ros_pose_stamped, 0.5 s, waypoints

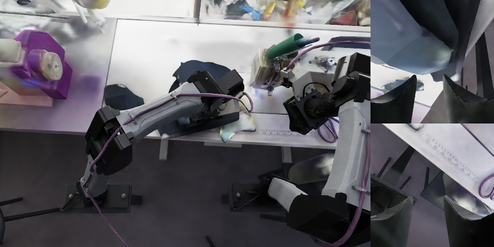R 193 -339 194, 25 19 -95, 58 -82 -1, 41. L 261 -36 107, 25 0 -97, -95 -18 -24, 35. Camera -26 -10 818, 33 -1 -94, -1 -100 0
right_pose: {position: {x: 0.1927, y: -0.3393, z: 0.1944}, orientation: {x: -0.942, y: -0.298, z: -0.148, w: 0.053}}
right_gripper: {position: 0.0415}
left_pose: {position: {x: 0.2614, y: -0.0365, z: 0.1069}, orientation: {x: -0.763, y: 0.634, z: -0.095, w: 0.079}}
left_gripper: {position: 0.0346}

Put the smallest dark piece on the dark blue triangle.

right_pose: {position: {x: 0.1927, y: -0.3393, z: 0.1942}, orientation: {x: -0.942, y: -0.298, z: -0.148, w: 0.053}}
right_gripper: {position: 0.0419}
left_pose: {position: {x: 0.2600, y: -0.0374, z: 0.1595}, orientation: {x: -0.745, y: 0.643, z: -0.174, w: 0.015}}
left_gripper: {position: 0.0422}
